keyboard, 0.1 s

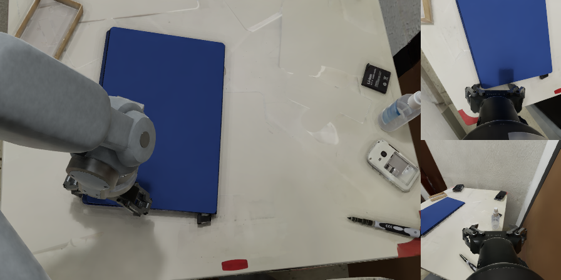R 509 699 237, -30 58 76, 93 2 36, 102. L -50 846 152, -4 100 -8, 96 1 -30, 94. Camera 858, 14 94 31, 99 -15 0

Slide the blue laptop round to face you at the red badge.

L> d4 s1 q1 x2
